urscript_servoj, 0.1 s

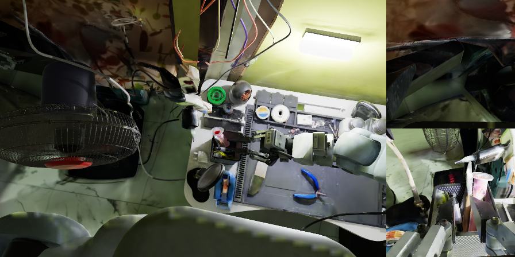R joints -154 -36 68 106 54 30 -22, 295 -23 106, -5 91 -41, 100 6 1, 20. L joints 85 -25 -65 -83 -15 35 71, 424 564 161, 50 -30 -82, -51 -86 0, 101. Camera 107 36 974, 23 5 -97, 21 -98 0
servoj([-2.6831, -0.6302, 1.1859, 1.8415, 0.9471, 0.5177, -0.3881]) # right
rq_move(206) # right
servoj([1.4855, -0.4423, -1.1320, -1.4442, -0.2558, 0.6027, 1.2321]) # left
rq_move(0) # left

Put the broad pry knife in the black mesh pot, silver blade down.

servoj([-2.5819, -0.5647, 1.1661, 1.8930, 0.9129, 0.4676, -0.4504]) # right
rq_move(129) # right
